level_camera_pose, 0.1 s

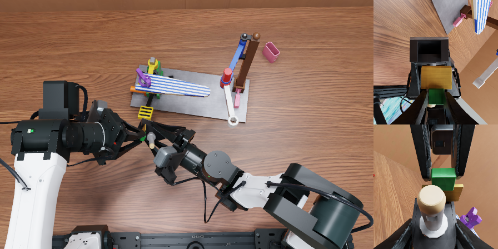R -80 723 228, -84 -5 54, 44 -64 62, 40. L -106 672 203, 70 68 21, 45 -66 60, 15. Camera 912, 0 95 33, 100 0 0
R480681307416495554544436562040 L474668301570568521545434560015

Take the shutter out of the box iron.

R480681307416495554544436562000 L473667298568570522546436561000
